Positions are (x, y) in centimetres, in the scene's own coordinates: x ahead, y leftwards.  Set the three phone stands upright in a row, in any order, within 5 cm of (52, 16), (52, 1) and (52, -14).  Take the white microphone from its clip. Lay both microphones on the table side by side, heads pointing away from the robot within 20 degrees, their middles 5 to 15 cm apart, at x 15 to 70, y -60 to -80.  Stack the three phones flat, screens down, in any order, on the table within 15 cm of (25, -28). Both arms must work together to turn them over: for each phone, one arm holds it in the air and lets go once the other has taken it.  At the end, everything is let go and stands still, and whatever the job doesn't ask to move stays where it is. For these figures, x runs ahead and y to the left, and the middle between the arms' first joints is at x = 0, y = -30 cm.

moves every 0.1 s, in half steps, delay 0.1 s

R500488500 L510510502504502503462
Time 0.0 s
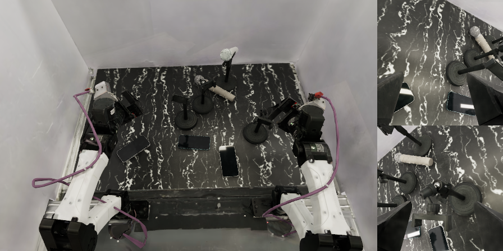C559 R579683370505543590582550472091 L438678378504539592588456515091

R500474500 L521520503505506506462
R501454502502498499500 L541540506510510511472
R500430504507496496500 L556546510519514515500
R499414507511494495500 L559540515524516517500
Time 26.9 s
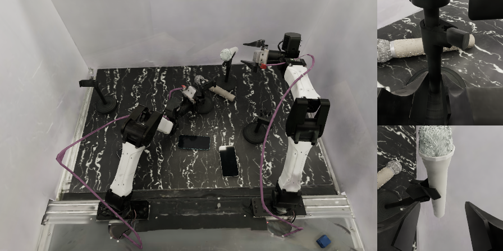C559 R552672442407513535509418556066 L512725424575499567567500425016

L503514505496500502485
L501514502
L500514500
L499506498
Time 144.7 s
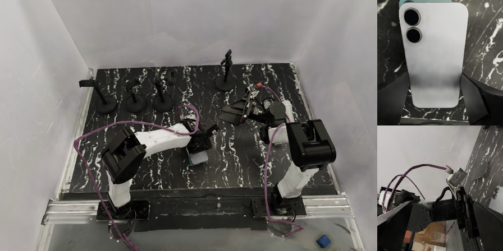C559 R526688376406493534501597523090 L500732355497592540595491529071

L465520493498498523490
L470518493498498519490
L470522493497498517490
L470528493497498517490
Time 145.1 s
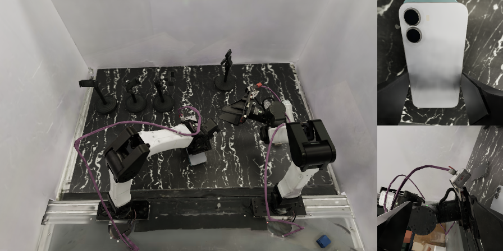C559 R526688376406493534501597523090 L500733355495591540595492529071

L468526489497498517490
L465526488495498518490
L465524488495498518490
L468520489495498518490
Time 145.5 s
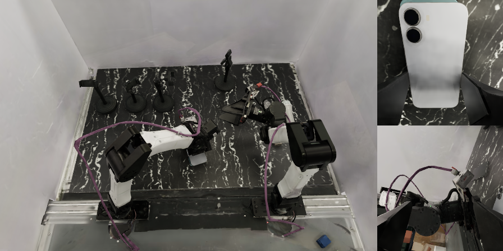C559 R526688376406493534501597523090 L500735355495591541595492529071

L466520490495498518490
L465516488495498518490
L465516488495498518490
L465514488495498518490
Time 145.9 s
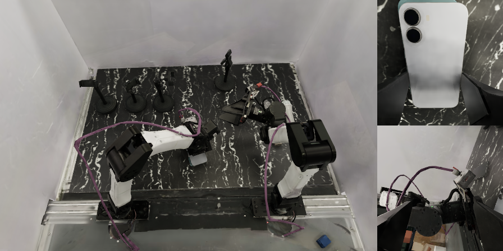C559 R526688376406493534501597523090 L500736356495591541595492529071

L465514488496498520490
L464512486495498518490
L469510486495498516490
L479504488496500511490
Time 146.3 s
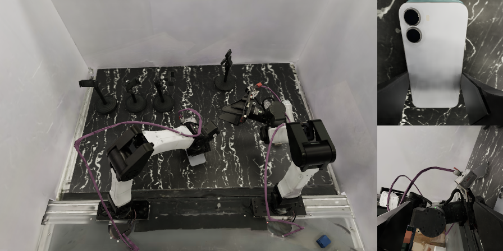C559 R526688376406493534501597523090 L497737355490591540595497530071

L487502493496500506490
L496500496
hold
hold
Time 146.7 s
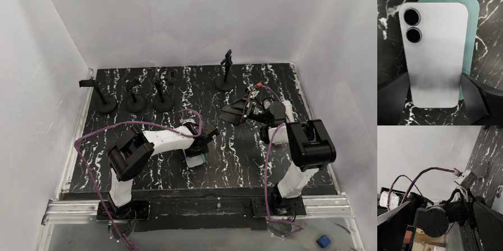C559 R526688376406493534501597523090 L495738354487591539595501530071

L504498500
L505498502
L505498502
L504498503
L505498502
L505498502
L505498502
L505498502501500497521
L505498502501500497521
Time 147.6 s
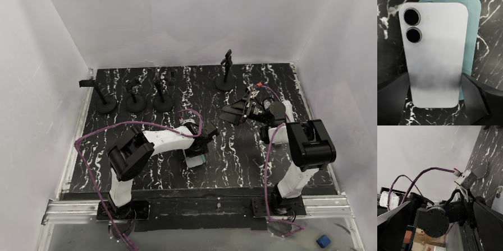C559 R526688376406493534501597523090 L495738354487591539595501530071

L504498503501500497520
L504498503
L503498501
L503498501
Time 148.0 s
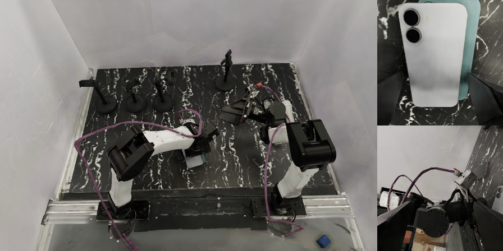C559 R526688376406493534501597523090 L495738354487591539595501530091

hold
L502496499
L500492500
L500472500
L500454500
L491430500500504500500
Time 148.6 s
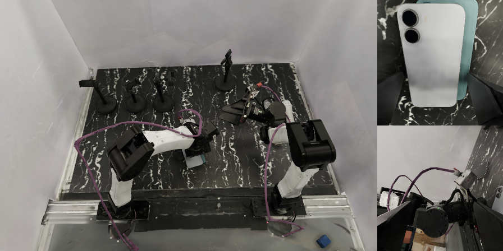C559 R526688376406493534501597523090 L496736354488591539595500530091

L479414499500510500500
L449426501498524501500
L425442506496536502500
L404468510496548504500
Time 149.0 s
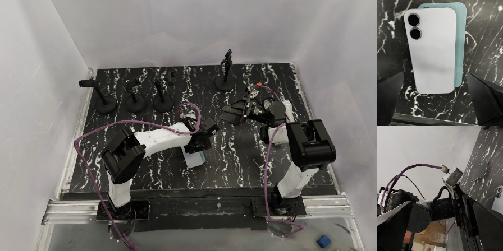C559 R526688376406493534501597523090 L493726356492590542597498523091

L394492508494554505500
L432502502494548505500
L442502504496552500500
L443500511497556499500
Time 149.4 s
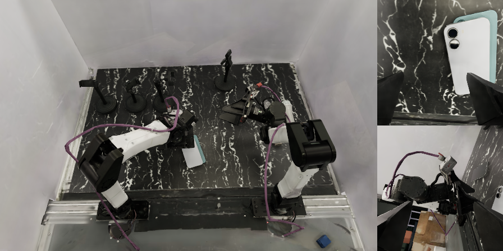C559 R526688376406493534501597523090 L478724358496591540600502505091

L451502504496546497500
L440496510498548496500
L441496511500554496500
L455502504498548496500
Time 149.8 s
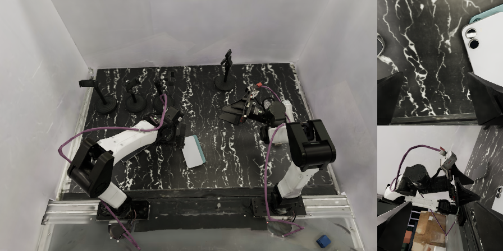C559 R526688376406493534501597523090 L468725359504592538599502484091

L444500508498550496500
L445500510500556496500
L454502503498548496500
L445500505500550496500
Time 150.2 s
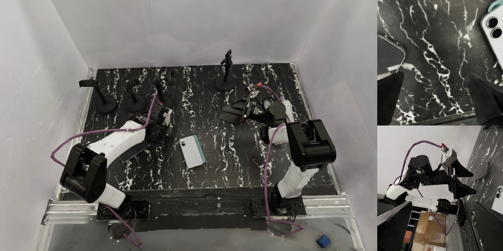C559 R526688376406493534501597523090 L457725361509593536594503467091

L445500505500558496500
L458502501499550494500
L448504499497552495500
L454504494497554495500
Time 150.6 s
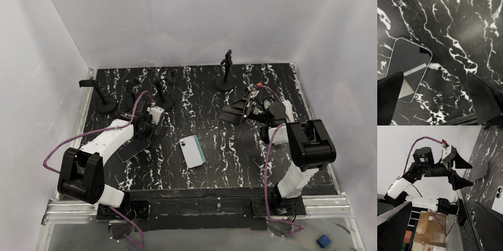C559 R526688376406493534501597523090 L447724364515593534587504451091

L458504492495552494500
L459504494495546494500
L472502494495542494500
L481500498496538493500
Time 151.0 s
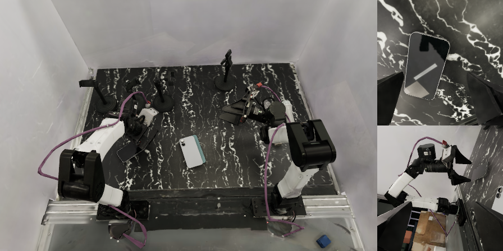C559 R526688376406493534501597523090 L438725364520594529576503436091

L487500500498534492500
L489500501497528490500
L495500498497524490500
L497500499497522490500
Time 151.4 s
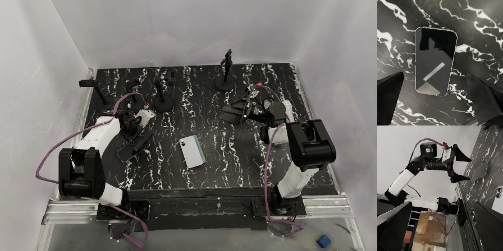C559 R526688376406493534501597523090 L434725365523594526568503427091

L497498499497520490500
L497498499497518490500
L500498500497516490500
L505500497496512488500
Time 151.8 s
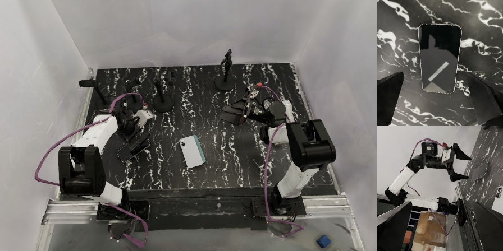C559 R526688376406493534501597523090 L431725365524594524563504423091

L512500496496508488500
L513500496496506488500
L514498497496504488500
L514498497496504488500
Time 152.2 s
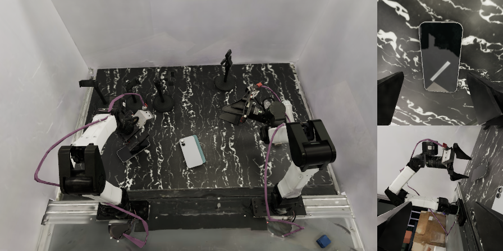C559 R526688376406493534501597523090 L431725365525594523561503421091

L513498498497504490500
L508500498499502494500
L505500497
hold
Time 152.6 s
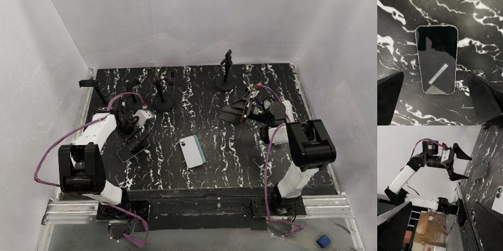C559 R526688376406493534501597523090 L433725365529593522560500420091

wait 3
L497508499
L497516499500496500500
L497536499500494500500
L499554498500490500500
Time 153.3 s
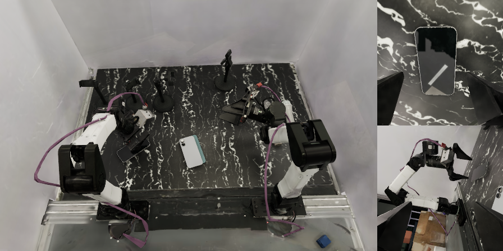C559 R526688376406493534501597523090 L433725365530593522560500420091

L499552498498492501500
L498550501498492501500
L499540507503494501500
L498538505503494501500
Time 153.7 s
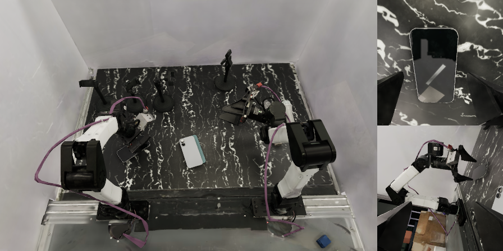C559 R526688376406493534501597523090 L433732365530593522562498421091

L498538501
L499534503
L498530501
L499528498
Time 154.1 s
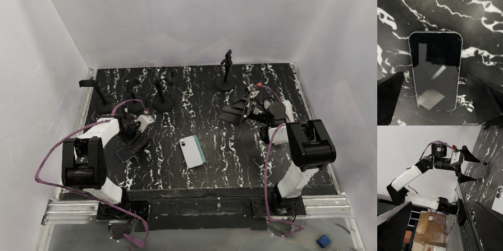C559 R526688376406493534501597523090 L433736365530593522562499422091

L499528498
L499528498
L498528496
L498524496
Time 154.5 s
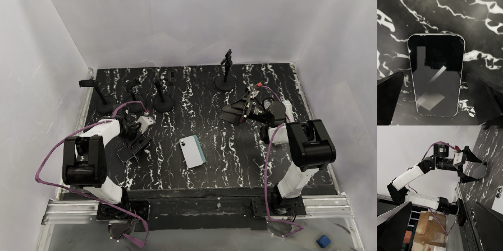C559 R526688376406493534501597523090 L433738365530593522562499422091

L498518496
L498514496
L497514495
L499514494
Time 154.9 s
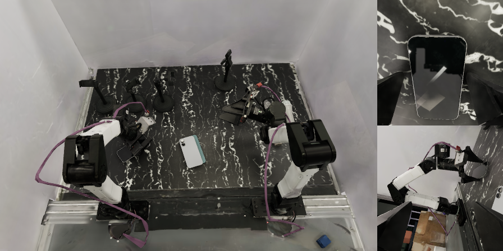C559 R526688376406493534501597523090 L433739366530593523562499422091

L498514492
L498512492
L497508495
L498508492
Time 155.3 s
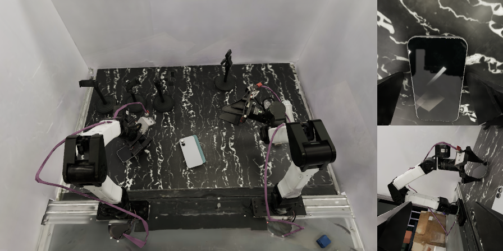C559 R526688376406493534501597523090 L433740366530592524563500422091

L498508492
L498508492
L496508493
L496508491
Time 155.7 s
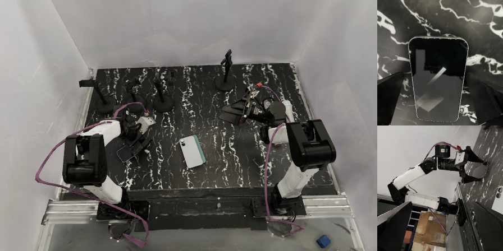C559 R526688376406493534501597523090 L433740366530592524564500423091

L496508491
L497508490
L497508490
L497506490
L497502490
L497502490497500504460
L497502490497500504460
L496502491497500504460
L496502491497500504460
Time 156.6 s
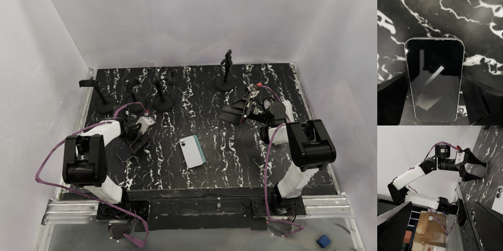C559 R526688376406493534501597523090 L433740366530592524564500423071

L496502491497500504460
L496502491497500504460
L496492491
L496482491
L496454493496500502490
L499426494
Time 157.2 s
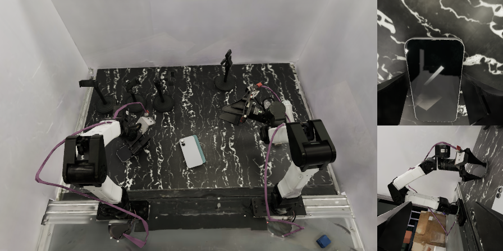C559 R526688376406493534501597523090 L433739365529593523564499423071

L513408507497496490490
L524396526503492479490
L540404536503488465490
L557420530498486452490
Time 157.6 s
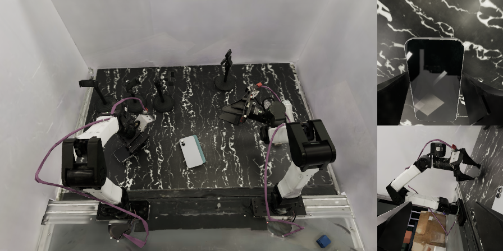C559 R526688376406493534501597523090 L434731364531593518566493425071

L566430525495484445490
L572434529493482441490
L578436531491482437490
L580432532492482435490
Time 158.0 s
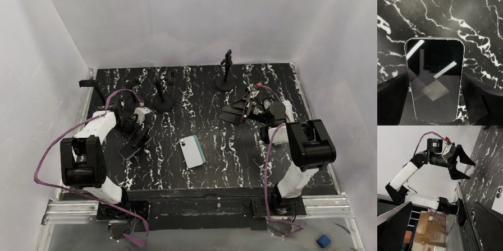C559 R526688376406493534501597523090 L440726365547587516569475433071

L591422526494482434490
L599414524494482434490
L606406521497482435490
L614400522498482434490
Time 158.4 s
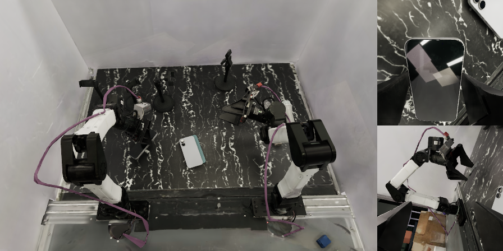C559 R526688376406493534501597523090 L450721365564575516569453445071

L595410520504488445490
L596406513504490445490
L596400513504488445490
L582408513506492450490
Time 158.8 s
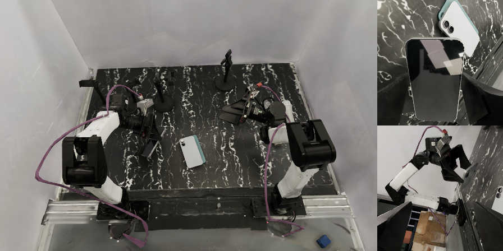C559 R526688376406493534501597523090 L461716365575564519564438454071

L588402515505492446490
L591396522505490442490
L577406520508494449490
L581398524509494446490
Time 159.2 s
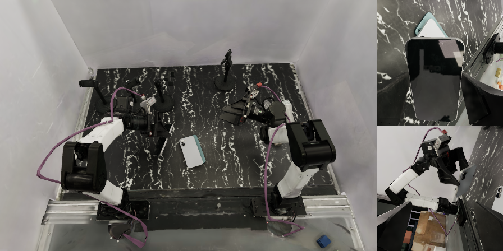C559 R526688376406493534501597523090 L472712365582552523557426464071

L584388534509492442490
L593382539509490437490
L599376538509492433490
R490500489 L597370539511492432490
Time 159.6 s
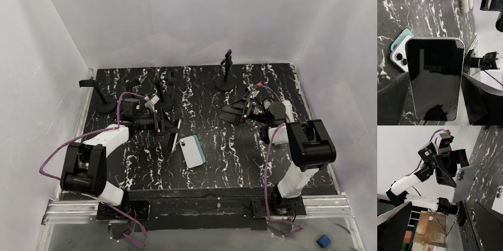C559 R526688376406493534501597523090 L483706368588536529544414474071

R479498481499500503500 L595370542509490433490
R459498467 L582380540510488439490
R446494460502500504500 L570386537511488445490
R441488458504500504500 L554392533514488453490
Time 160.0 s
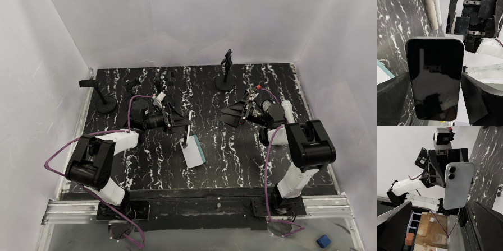C559 R522689373406493535500598520090 L496699372593517534524405482071

R460488473506502504500 L537404529517490462490
R467492487505506502500 L526416521519494471490
R470492495507506501500 L519424515522496476490
R468492494507504501500 L517432512522498480490
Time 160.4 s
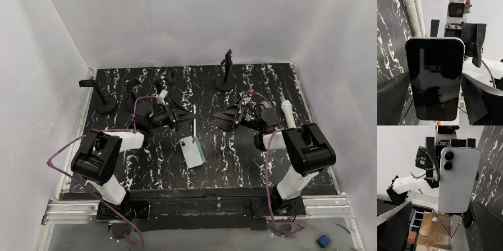C559 R516688370407492535499598520090 L500694375592507539514402485071

R470494493506502499500 L516438510521498483490
R475496495 L515440508522500485490
R478498495 L514442506522500485490
R478496495 L512444505522502487490
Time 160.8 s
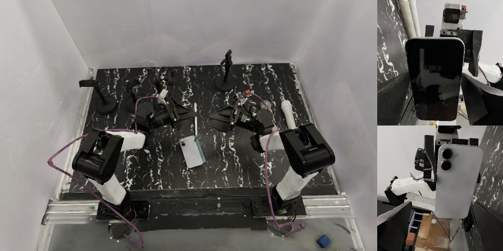C559 R513688369407491535499598521090 L501693375592505540511402486071

R476496496 L512446505521502488490
R479494497 L509446504521502489490
R484494499 L509446504521502489490
R489492501 L509446504521502489490
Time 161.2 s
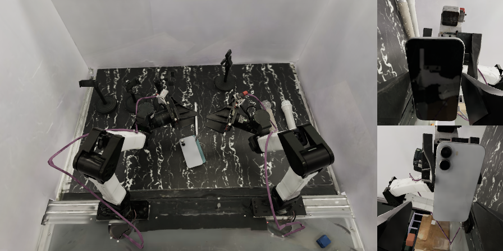C559 R511689368407492536499598520090 L501692375591504540510402486071

R491492500 L508448503521502489490
R490492498 L506454504521502492490
R490492498506498499500 L504460504517502494490
R492492497 L503472505512500496490
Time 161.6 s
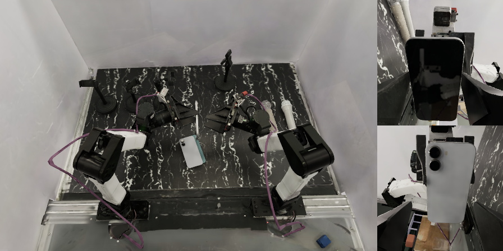C559 R510689368407492536500598520090 L502688376592498540507402479071

R496490500 L501486502505500497490
R496488502
R497488504
R498492501 L499504498
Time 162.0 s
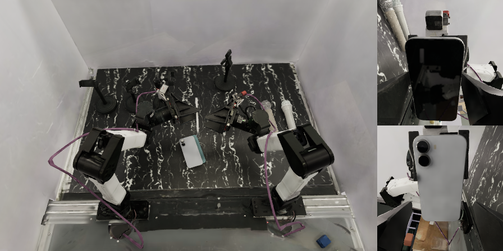C559 R510688368407491535500597523090 L502685376592495540506403476071

L499504498
L499504498
L499504498
L499504498
L499504498
L499504498
L499504498
R497502499 L499504498
R492502497 L499504498
R481502498 L499504498
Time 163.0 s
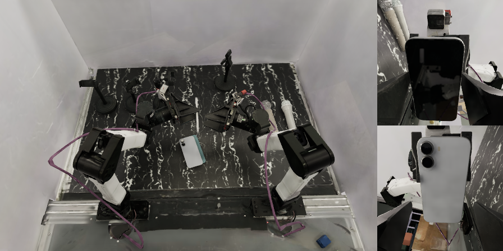C559 R509687368407491535499597523090 L502685376592495540506403476071

R474502497 L499504498
R477502503 L499504498
R481502507
R483504511
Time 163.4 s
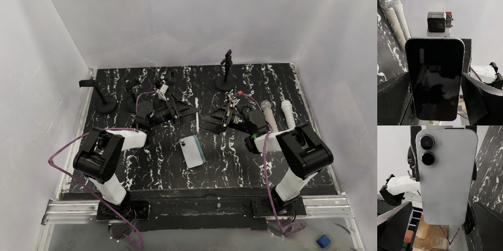C559 R505687367406491533499597523090 L502686376592496540506403476071

R482506509
R481508507
R482510509
R485510510
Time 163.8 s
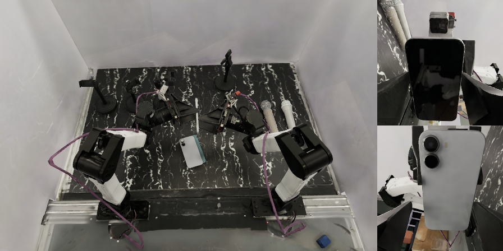C559 R503687366406491534499597523090 L502686376592496540506403477071

R488510512
R493510513
R495510512
R496510511
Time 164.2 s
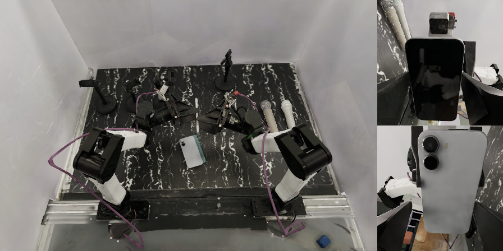C559 R502687366406491534499597523090 L502686376592496540506403477071

R496510511
R498510510
R500508504
R501504502
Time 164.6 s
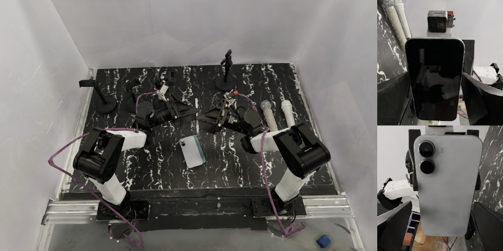C559 R501688368407492535500597522090 L502686376592496540506403478071

hold
hold
R500500500501500502460
R500498500501500502460
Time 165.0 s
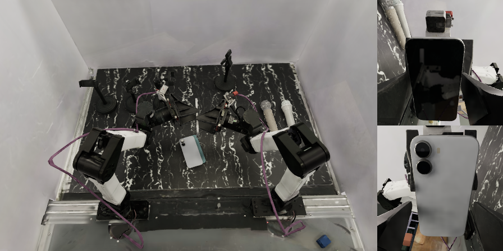C559 R501688368407492535500597522079 L502686376592496540506403477071

R502498499501500502460
R502496499501500502460
R502496499501500502460
R501496497501500502460
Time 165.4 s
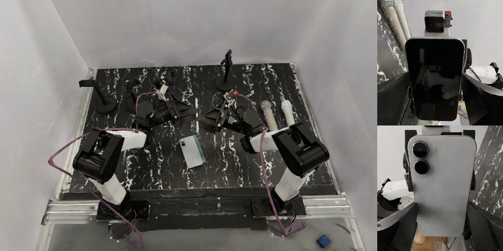C559 R501688368407492535500597523071 L502686376592496540506403477071

R502496499
R502496499
L501500502500500500521
R501496497 L501500502500500500521
L501500502500500500520
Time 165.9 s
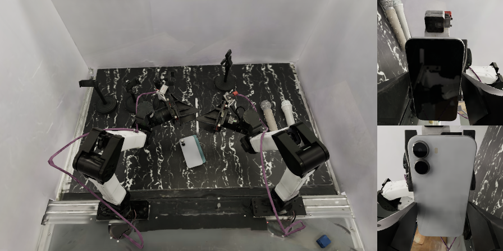C559 R501688368407492535500597523071 L502686376592496540506403477089

hold
hold
hold
hold
